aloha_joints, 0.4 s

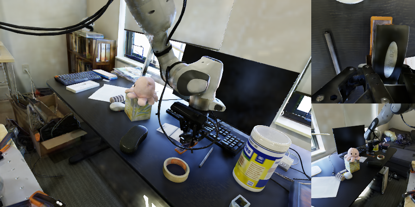R joints -12 45 -10 -98 13 142 -21, 624 -243 52, 1 0 -100, 11 99 0, 33. Camera 56 -452 466, 73 54 -42, 64 -75 16
[-0.208, 0.777, -0.174, -1.710, 0.222, 2.484, -0.375, 0.37]

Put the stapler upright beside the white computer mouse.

[-0.078, 0.404, -0.180, -2.160, 0.139, 2.555, -0.396, 0.00]
